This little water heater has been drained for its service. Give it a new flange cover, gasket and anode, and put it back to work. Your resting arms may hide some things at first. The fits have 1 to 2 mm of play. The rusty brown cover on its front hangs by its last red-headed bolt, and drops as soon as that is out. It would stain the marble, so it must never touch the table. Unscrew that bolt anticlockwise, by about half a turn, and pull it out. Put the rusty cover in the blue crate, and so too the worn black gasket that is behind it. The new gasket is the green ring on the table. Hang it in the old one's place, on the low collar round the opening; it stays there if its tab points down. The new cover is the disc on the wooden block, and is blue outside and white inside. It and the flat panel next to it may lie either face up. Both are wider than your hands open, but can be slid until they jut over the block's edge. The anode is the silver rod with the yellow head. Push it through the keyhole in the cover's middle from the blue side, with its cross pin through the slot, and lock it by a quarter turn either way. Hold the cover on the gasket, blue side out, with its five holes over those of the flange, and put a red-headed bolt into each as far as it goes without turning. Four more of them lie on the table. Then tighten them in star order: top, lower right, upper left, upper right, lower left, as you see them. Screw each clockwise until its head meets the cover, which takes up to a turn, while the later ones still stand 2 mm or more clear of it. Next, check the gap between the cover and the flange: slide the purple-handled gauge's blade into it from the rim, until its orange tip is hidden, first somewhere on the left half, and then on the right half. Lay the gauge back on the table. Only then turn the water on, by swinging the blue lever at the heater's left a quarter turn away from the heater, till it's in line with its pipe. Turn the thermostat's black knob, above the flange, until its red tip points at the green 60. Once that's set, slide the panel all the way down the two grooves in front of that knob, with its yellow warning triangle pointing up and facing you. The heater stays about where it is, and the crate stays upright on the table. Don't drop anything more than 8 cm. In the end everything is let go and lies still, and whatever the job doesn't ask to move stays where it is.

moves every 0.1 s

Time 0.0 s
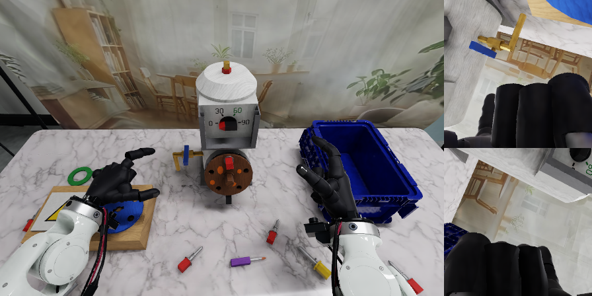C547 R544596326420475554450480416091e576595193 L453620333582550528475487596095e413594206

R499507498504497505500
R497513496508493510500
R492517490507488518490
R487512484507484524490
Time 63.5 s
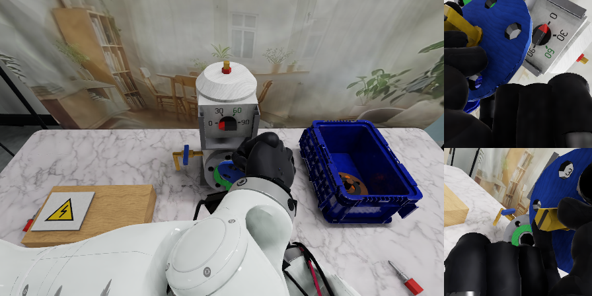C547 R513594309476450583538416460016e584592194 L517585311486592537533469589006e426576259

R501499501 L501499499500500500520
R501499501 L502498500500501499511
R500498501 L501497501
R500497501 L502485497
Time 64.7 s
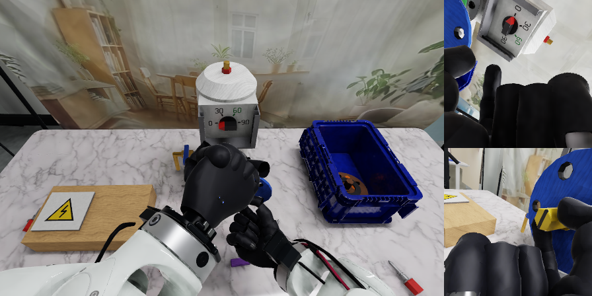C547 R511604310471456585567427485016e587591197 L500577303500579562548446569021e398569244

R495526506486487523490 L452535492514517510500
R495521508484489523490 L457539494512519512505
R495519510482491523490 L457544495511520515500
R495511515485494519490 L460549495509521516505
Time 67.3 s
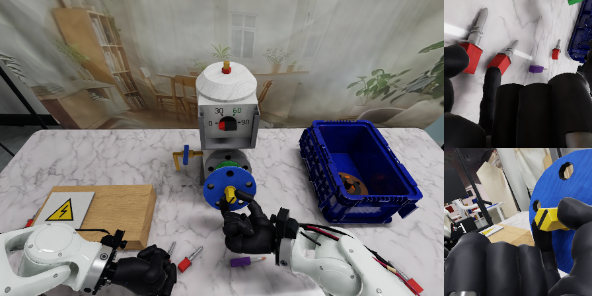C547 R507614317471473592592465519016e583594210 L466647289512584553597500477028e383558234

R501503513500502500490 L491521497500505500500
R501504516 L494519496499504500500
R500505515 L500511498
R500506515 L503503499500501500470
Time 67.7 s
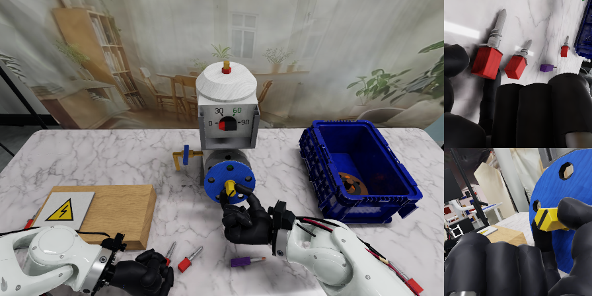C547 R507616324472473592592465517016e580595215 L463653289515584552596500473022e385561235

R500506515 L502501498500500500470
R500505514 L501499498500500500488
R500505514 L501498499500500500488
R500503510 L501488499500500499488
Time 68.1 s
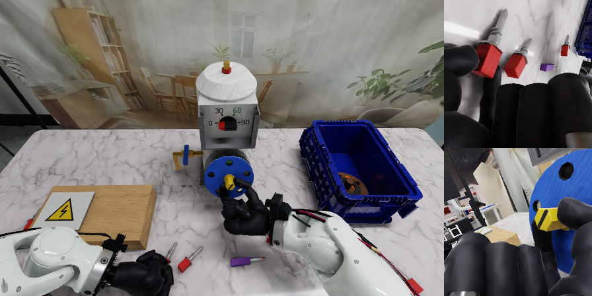C547 R506618329472473592592465517016e578595220 L464653288515584552596500473016e385560235

R500502507 L502478498
R500502505 L509457502501495496490
R500502506 L516442504502490492490
R500502505e504497508 L528438507501489490490
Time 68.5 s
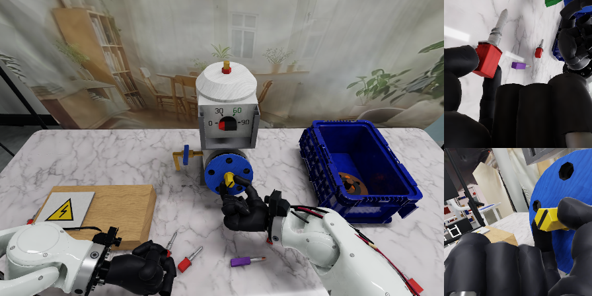C547 R506619331472473592592465517016e577595222 L467638289515583554598494481016e381555231

R500501504e505497507 L537442510499489491490
R500502502 L544445515499490491490
L546448517498491492490
L549452521497492492490
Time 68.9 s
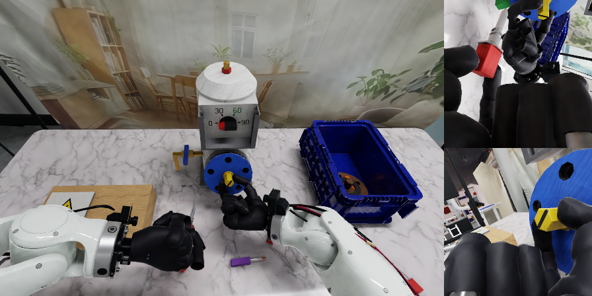C547 R506619332472473592592465517016e578594224 L485615296515583553598481501016e382555233

L551454525497493492490
L548462533496493492490e526523528
L546467539495493492490e532524531
Re506497503 L532484547492494492490
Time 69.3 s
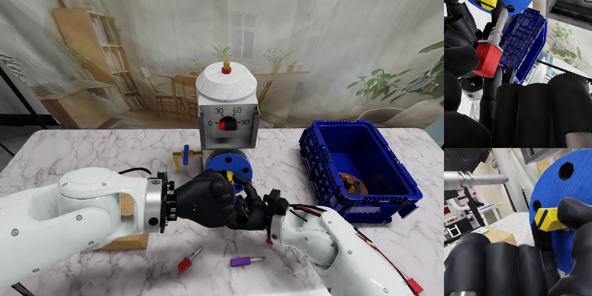C547 R506619332473473592592465517016e578594224 L503602310519586547595471513016e391562244

Re506497503 L521496550492496493490
L507502535496497497490
L502501513499500499490
hold
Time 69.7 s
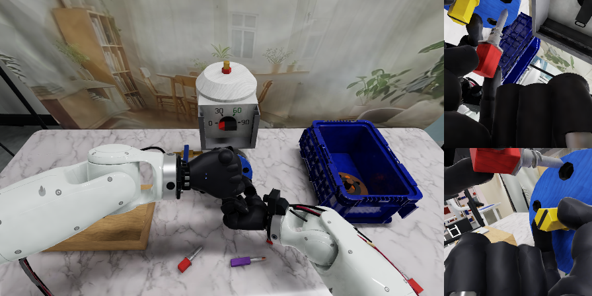C547 R506619332472473592592465517016e579593224 L506603321522588543593468518016e398565250

hold
L502498500
L502498499
hold
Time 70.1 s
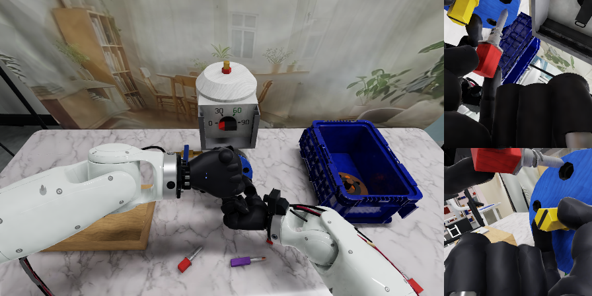C547 R506619332472473592592465517016e579593224 L506603321522588543593468517016e399565251

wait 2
L500501502499497501490
L499503505497494502490
L500502503497495501490
L500502503
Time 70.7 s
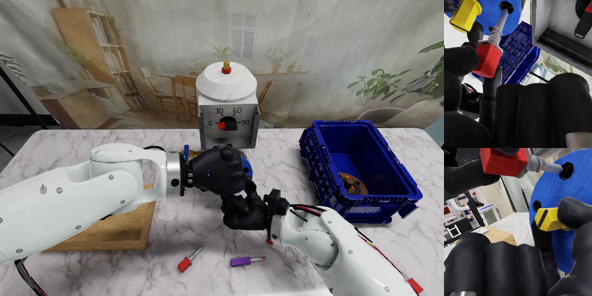C547 R506619332472473592592465517016e579593224 L506604322518589542593471524016e399565251

L500503504
L499503506
L499503507
L499502508
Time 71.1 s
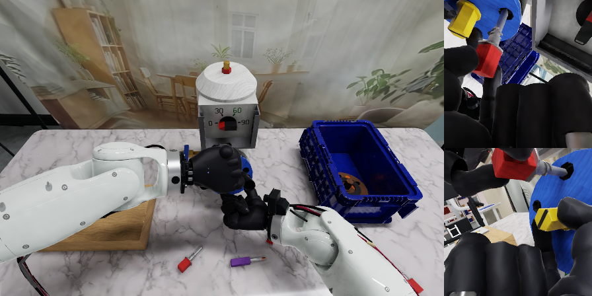C547 R506619332472473592592465517016e579593224 L505605324518589541592470524016e400565252

L500502506
L500502505
L500502506
L500501506
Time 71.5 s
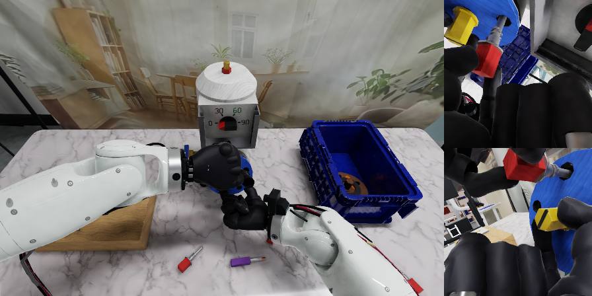C547 R506619332472473592592465517016e579593224 L505606327518589541592470524016e401566253

L500501506
L500502506
L500502506
L500502506
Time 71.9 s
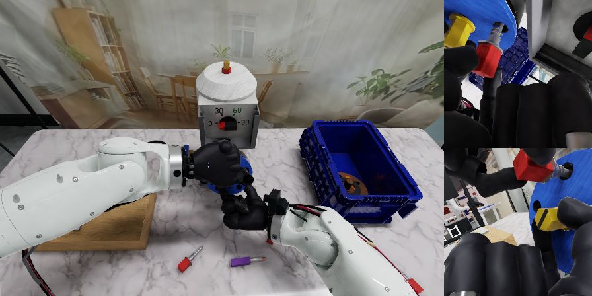C547 R506619332472473592592465517016e579593224 L505606329518589541592470524016e402566254

L500502506
L500502505
L500502506
L499502507
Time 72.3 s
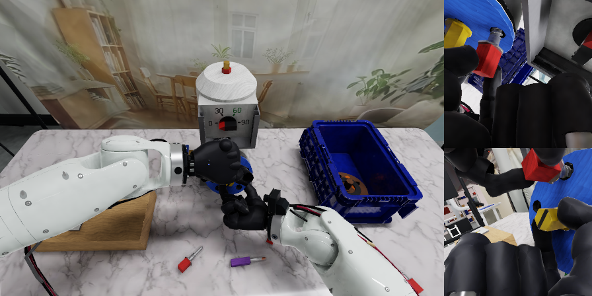C547 R506619332472473592592465517016e579593224 L505607331518589541592470524016e404566255

L499502506
L499502506
L499502506
L499502506
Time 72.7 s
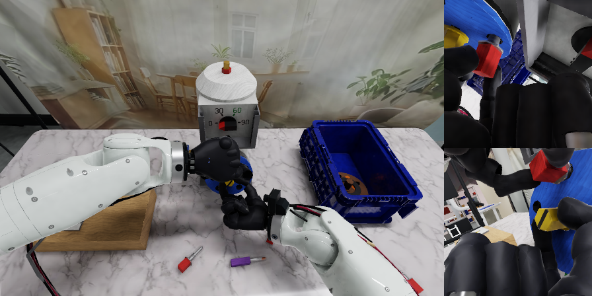C547 R506619332472473592592465517016e579593224 L505608333518589541592470524016e405566256

L499502506
L499501504
L499501502
hold
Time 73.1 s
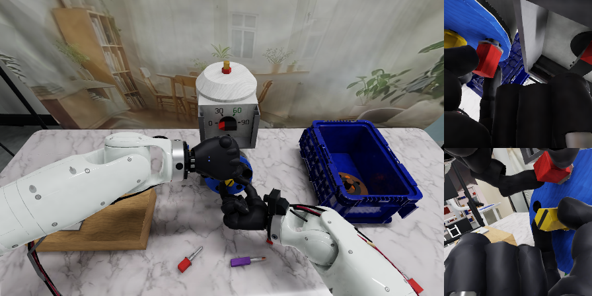C547 R506619332472473592592465517016e579593224 L505608334518589541592470524016e406566256

hold
R501500500500500500522 L499500501500500501519
R501500500500500500522 L499500501500500501519
R500500499500500500513 L500500500501500500511
R499499499 L500500499
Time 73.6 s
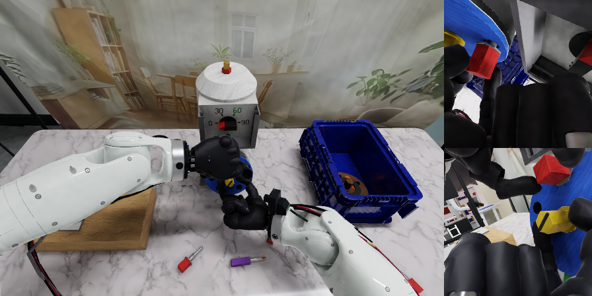C547 R506619332473473592592465517030e580593224 L505608334518589542593471524027e405566256

R500496491 L499499489
R502495483500499499500 L497498480499500500500
R503494481506494493500 L490499467502504495500
R504493483512490487500 L482499457507507489500
